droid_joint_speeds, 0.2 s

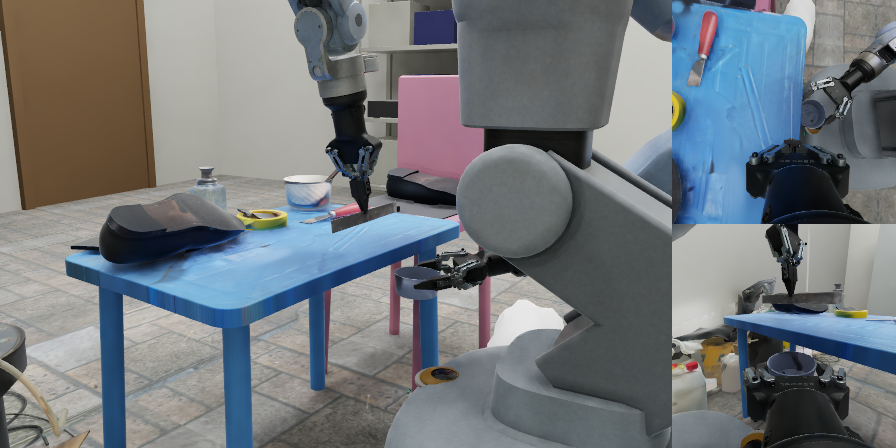R joints 73 -80 -160 90 -6 40 -18, 198 -38 -50, 79 59 -18, 60 -80 0, 79. L joints -55 -76 112 -119 -93 30 4, 266 9 72, -10 -17 -98, -99 8 9, 2. Camera -202 897 274, 49 -84 -22, -86 -51 -1

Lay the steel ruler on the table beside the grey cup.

[-0.25, 0.33, 0.03, 0.52, 0.10, -0.34, -0.22, 0.34, 0.08, -0.15, 0.13, 0.68, 0.23, -0.11, 1.04, 1.00]
